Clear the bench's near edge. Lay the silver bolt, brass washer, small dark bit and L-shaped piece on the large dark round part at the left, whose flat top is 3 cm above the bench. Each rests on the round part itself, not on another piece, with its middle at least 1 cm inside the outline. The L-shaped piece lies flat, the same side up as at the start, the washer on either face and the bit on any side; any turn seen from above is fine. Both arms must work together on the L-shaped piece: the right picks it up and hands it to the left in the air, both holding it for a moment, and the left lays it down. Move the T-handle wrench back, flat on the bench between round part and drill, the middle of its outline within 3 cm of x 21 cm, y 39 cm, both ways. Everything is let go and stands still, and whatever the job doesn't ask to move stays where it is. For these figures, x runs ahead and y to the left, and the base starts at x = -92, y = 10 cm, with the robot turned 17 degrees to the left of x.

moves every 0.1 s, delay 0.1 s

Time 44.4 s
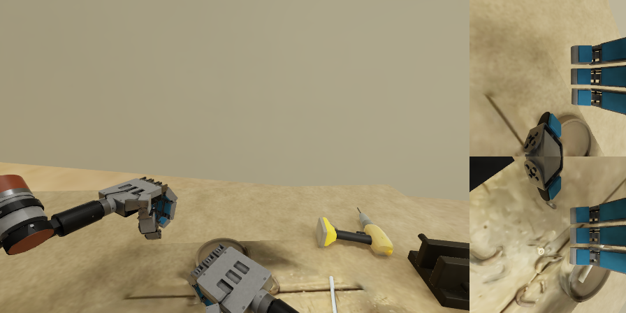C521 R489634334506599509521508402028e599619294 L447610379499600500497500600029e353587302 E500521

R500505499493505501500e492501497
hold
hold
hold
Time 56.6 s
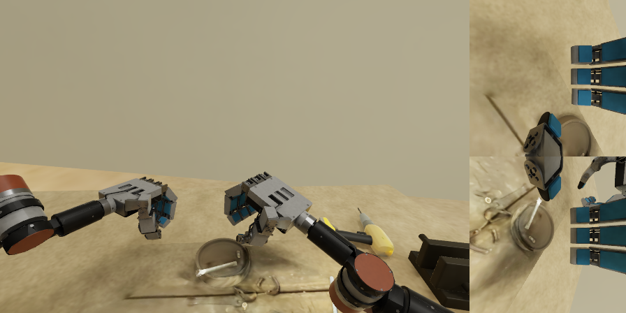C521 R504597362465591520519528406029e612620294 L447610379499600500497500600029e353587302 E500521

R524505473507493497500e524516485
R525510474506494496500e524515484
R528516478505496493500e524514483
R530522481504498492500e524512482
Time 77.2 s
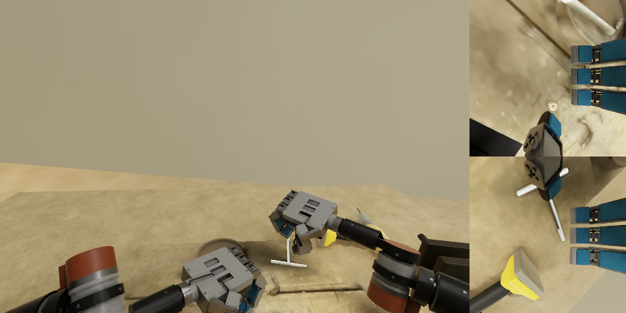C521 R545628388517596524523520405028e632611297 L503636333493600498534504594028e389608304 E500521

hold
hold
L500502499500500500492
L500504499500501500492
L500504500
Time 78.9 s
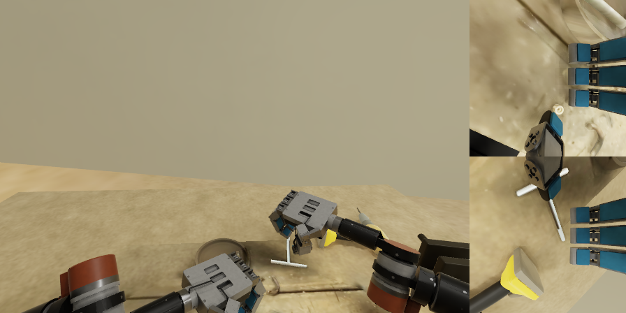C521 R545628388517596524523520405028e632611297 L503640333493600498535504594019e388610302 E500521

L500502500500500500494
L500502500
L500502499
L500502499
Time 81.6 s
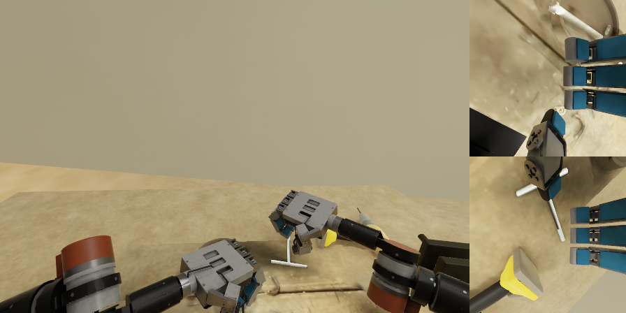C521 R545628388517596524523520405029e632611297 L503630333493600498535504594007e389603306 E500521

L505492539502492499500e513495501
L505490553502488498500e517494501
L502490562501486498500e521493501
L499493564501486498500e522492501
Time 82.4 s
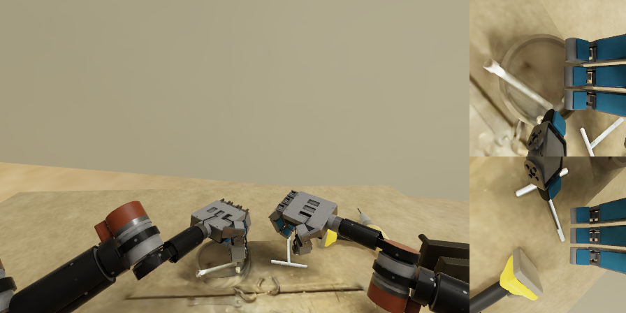C521 R545628388517596524522520405029e632611297 L502627377495600499502501600007e404598306 E500521

L493508522498493501500e514493498
L496505511498496501500e508496499
L499501503e503498499
hold
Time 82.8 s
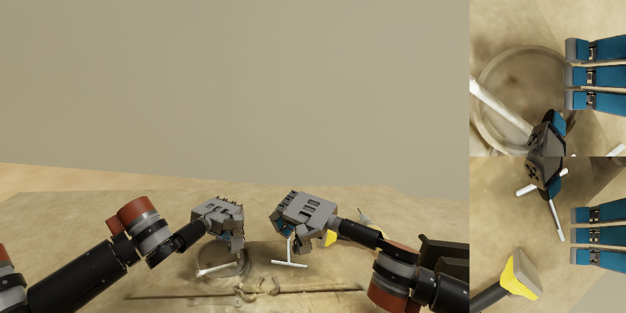C521 R545628388517596524522520405029e632611297 L499630385494600495493504600007e409595305 E500521

hold
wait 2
L500489500
L500478500
L503484496505499500540
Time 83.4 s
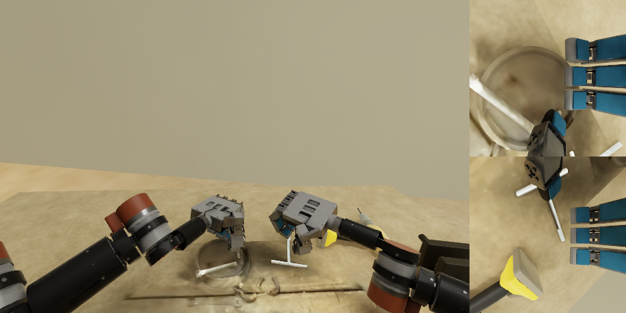C521 R545628388517596524522520405029e632611297 L499627385494600495493504600007e409595305 E500521

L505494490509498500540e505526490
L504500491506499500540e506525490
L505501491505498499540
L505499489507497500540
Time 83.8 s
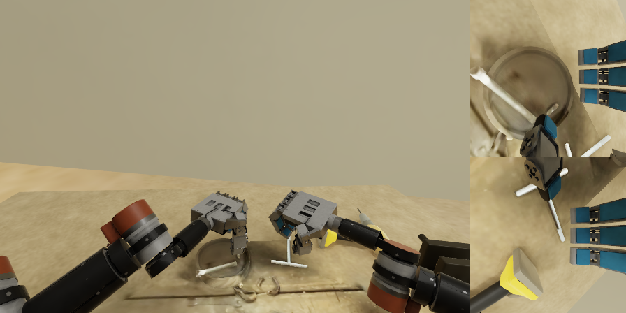C521 R545628388517596524522520405029e632611297 L501624382494600505491495599064e411601303 E500521

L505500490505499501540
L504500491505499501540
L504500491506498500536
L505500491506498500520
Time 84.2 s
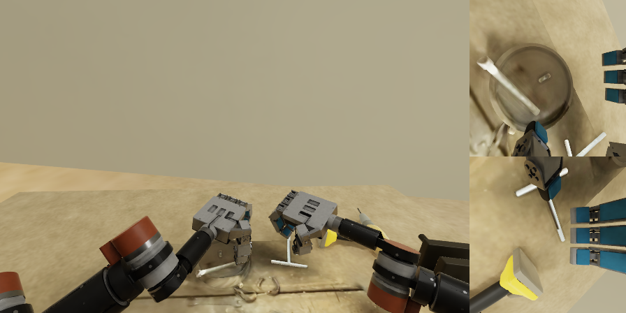C521 R545628388517596524522520405029e632611297 L502623379493599514488485598126e413607300 E500521

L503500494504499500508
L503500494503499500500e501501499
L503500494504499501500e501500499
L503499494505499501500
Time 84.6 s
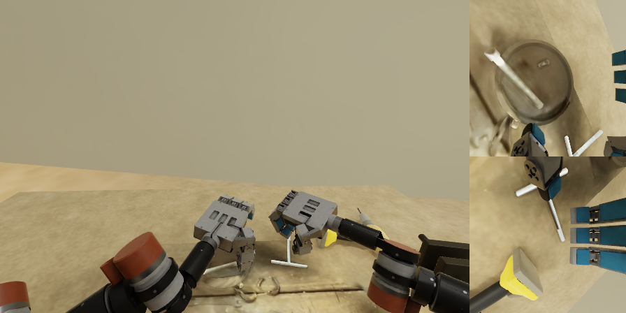C521 R545628388517596524522520405029e632611297 L504623376493598520486479597138e414610297 E500521

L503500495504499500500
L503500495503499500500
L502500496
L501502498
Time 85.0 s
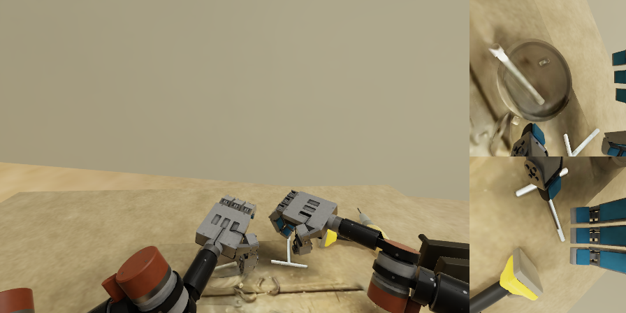C521 R545628388517596524522520405029e632611297 L505623374492596525484474595139e416611295 E500521

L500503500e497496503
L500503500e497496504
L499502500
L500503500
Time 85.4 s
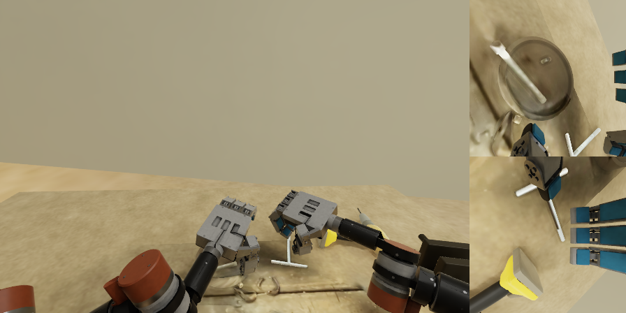C521 R545628388517596524522520405029e632611297 L505624373492596525484474595139e415611296 E500521

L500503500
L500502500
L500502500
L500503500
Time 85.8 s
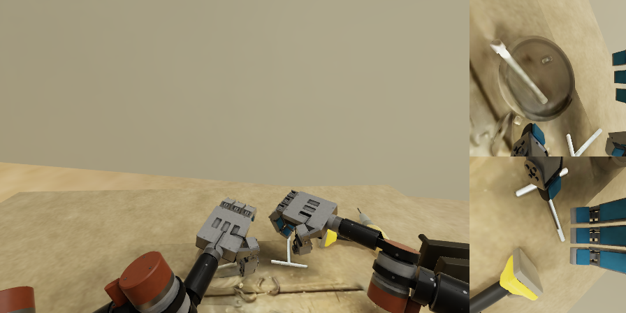C521 R545628388517596524522520405029e632611297 L505625374492596526484474595139e415611295 E500521

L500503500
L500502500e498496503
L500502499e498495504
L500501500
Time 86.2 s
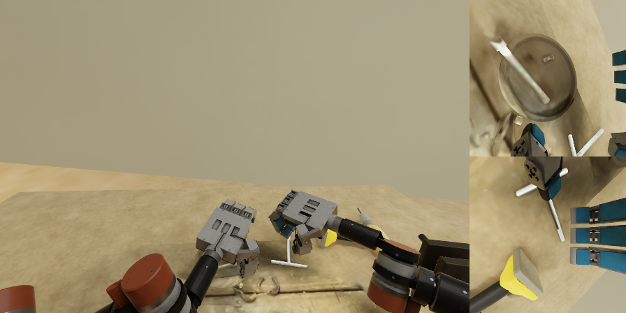C521 R545628388517596524522520405029e632611297 L505626373492596525484474595139e415611296 E500521

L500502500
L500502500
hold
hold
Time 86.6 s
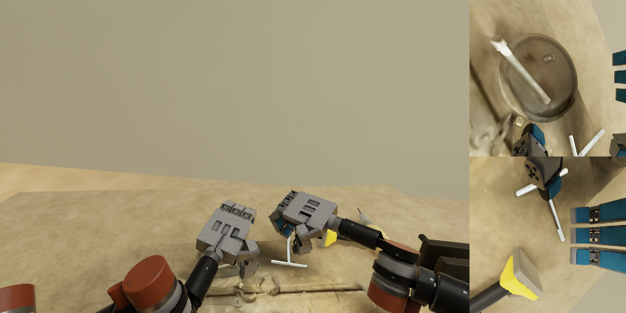C521 R545628388517596524522520405029e632611297 L505627373492596526484474595139e415611296 E500521

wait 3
L497501499500500501500
L495502498
L495502499500500502500
L495501499
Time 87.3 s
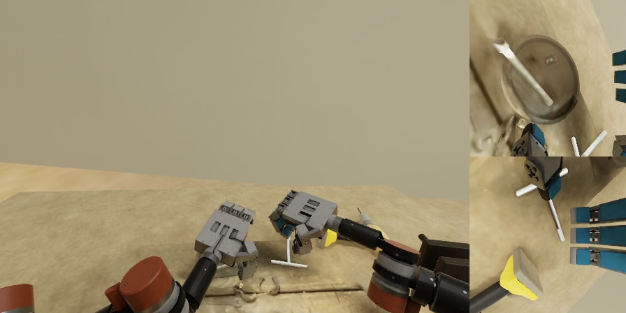C521 R545628388517596524522520405029e632611297 L504628373491596525484473595139e414611296 E500521

L496500499500500501500
L496501499
L497501499500500501500
L497501499
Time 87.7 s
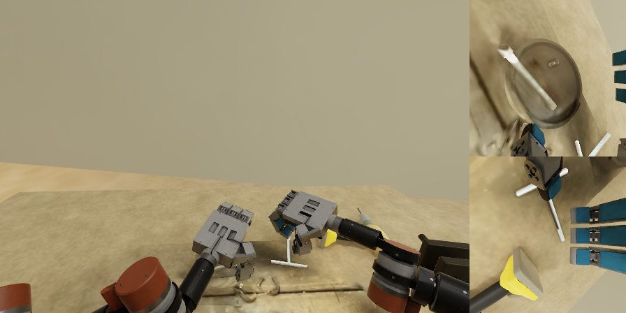C521 R545628388517596524522520405029e632611297 L502628372489596525485473595139e412611297 E500521

L497500499500500501500
L497500499
L498500499500500501500
L498501499
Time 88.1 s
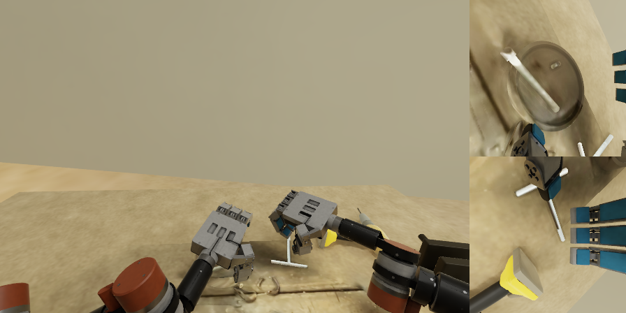C521 R545628388517596524522520405029e632611297 L501629372488596525485473595139e411611297 E500521

L499501500
L500502500e500496502
L500502500e500496502
L500501501
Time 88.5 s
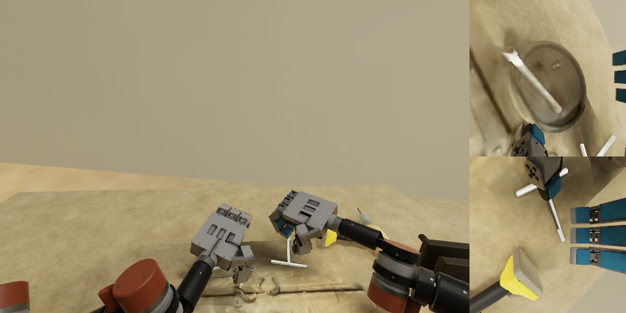C521 R545628388517596524522520405029e632611297 L500630372487596525485473595139e411611297 E500521

L500502500
L500502500
L499502500
L499503500
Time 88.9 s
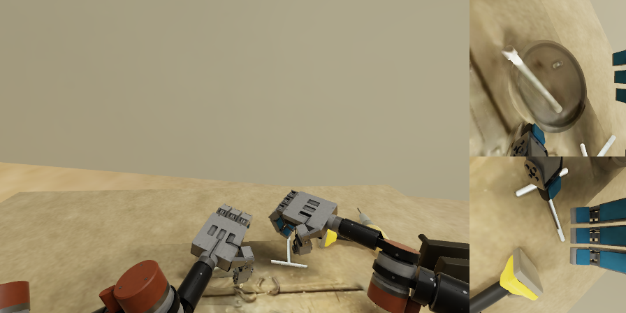C521 R545628388517596524522520405029e632611297 L501630372488596525486473595139e411611297 E500521

L499502500
hold
L500499500
hold
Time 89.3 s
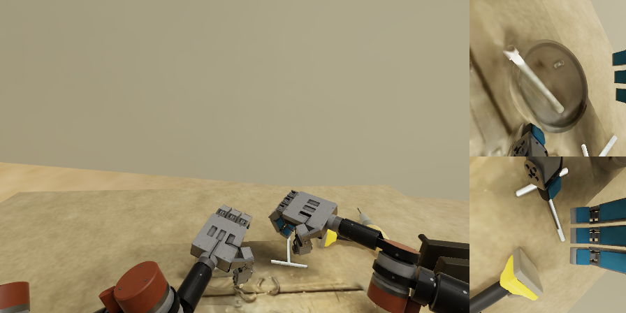C521 R545628388517596524522520405029e632611297 L500631372487596525486473595139e411611297 E500521

hold
hold
L499500501
L499501502
hold
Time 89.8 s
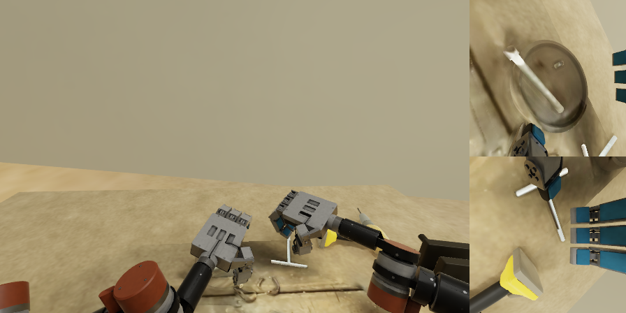C521 R545628388517596524522520405029e632611297 L500630372487596525486473595139e411611297 E500521

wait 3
L500500500
L501501500
hold
hold
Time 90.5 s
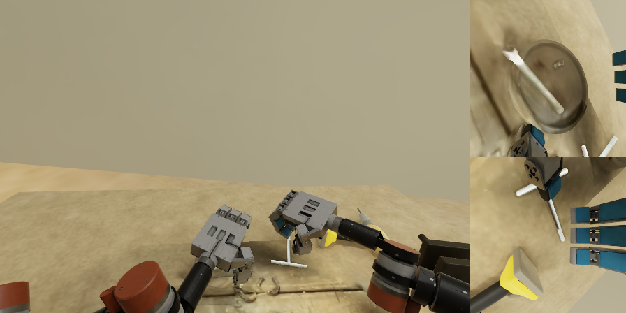C521 R545628388517596524522520405029e632611297 L500631372487596525485473595140e411611297 E500521

hold
hold
L500500499
L499501499
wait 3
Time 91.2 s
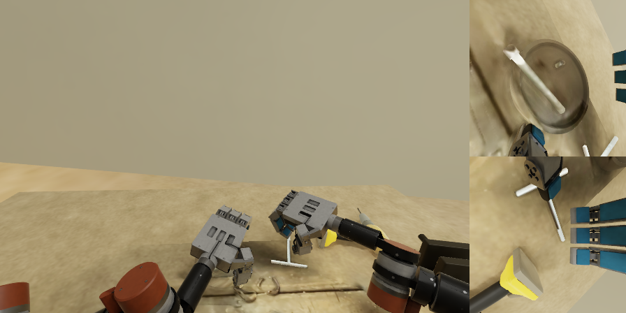C521 R545628388517596524522520405029e632611297 L500631372487596525486473595140e411611297 E500521

hold
hold
L500500500
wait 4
L501501500
L501501501
hold
hold
hold
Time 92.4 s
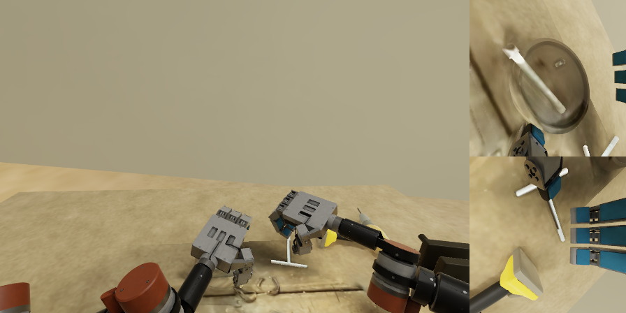C521 R545628388517596524522520405029e632611297 L501632372487596525486473595139e411611297 E500521

hold
L501500501499499501500
L503500501
L505500502
L506500503
L503500502
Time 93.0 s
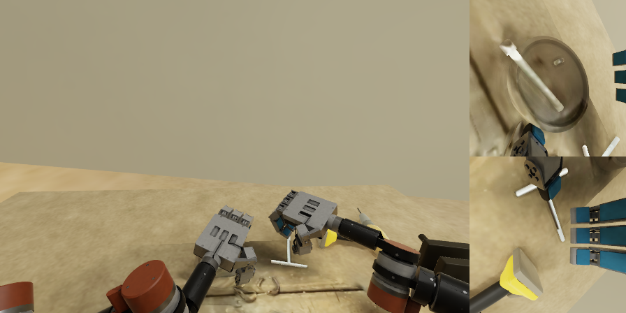C521 R545628388517596524522520405029e632611297 L502632373486596524485474595139e413610297 E500521

L503500502
L504500502
L504500502
L504500502
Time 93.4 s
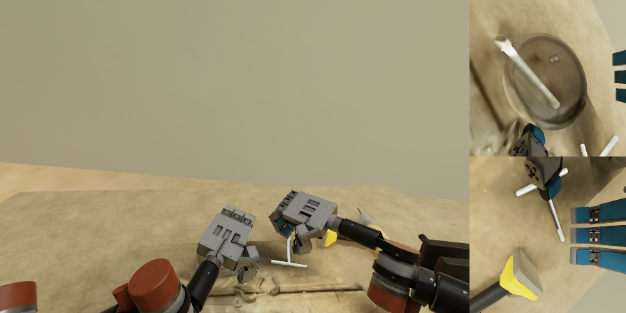C521 R545628388517596524522520405029e632611297 L504632374486596524485474595139e415610296 E500521

L504500502
L503500502
L502500501
L502500501
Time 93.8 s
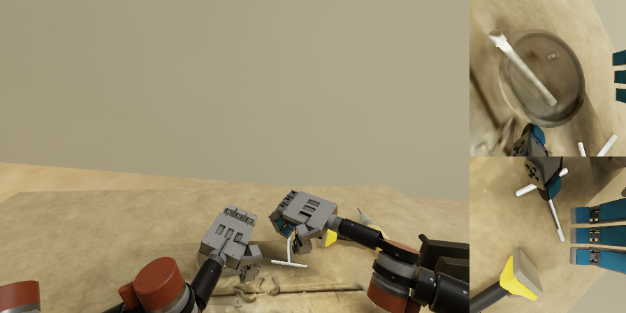C521 R545628388517596524522520405029e632611297 L505632374486596524485474595139e417609296 E500521

L503500501
L502500501
L502500501
L502500501
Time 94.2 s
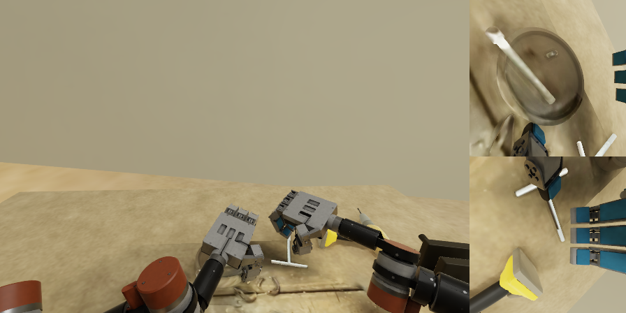C521 R545628388517596524522520405029e632611297 L506632375486596524485474595139e418608296 E500521

L502500501
L501497501
L500493500
L500494500
